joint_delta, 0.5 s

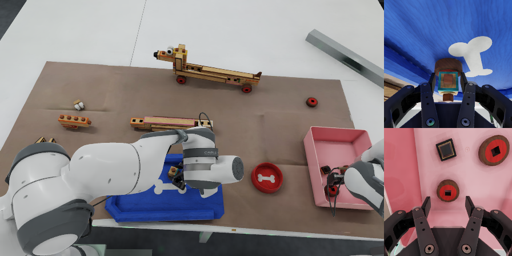R joints 13 -32 -42 -158 -28 128 -5, 322 -563 72, -1 0 -100, 1 -100 0, 65. L joints -45 18 -19 -117 35 102 28, 343 71 36, 20 60 -77, -95 31 -1, 47. Camera 0 -1 975, 51 1 -86, 6 -100 2

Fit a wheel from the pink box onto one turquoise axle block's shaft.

R506541473475491570493501 L548415495430428608561501
